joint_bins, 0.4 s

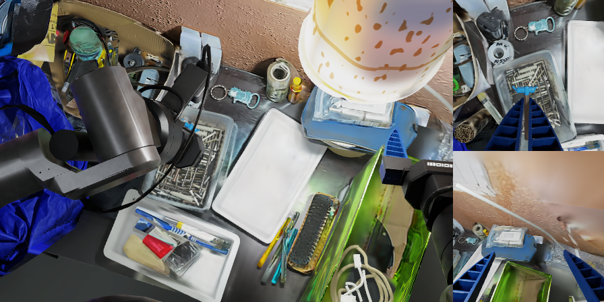R joints -5 -18 -2 -140 163 -80 96, 437 -217 261, 81 13 -57, 16 -99 0, 102. L joints -34 38 -40 -105 -147 -82 -126, 412 132 85, 35 -10 -93, -27 -96 0, 7. Camera 132 -22 902, 32 9 -94, 27 -96 0

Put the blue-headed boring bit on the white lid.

128 128 128 128 128 128 128 255 126 125 125 129 126 125 125 0
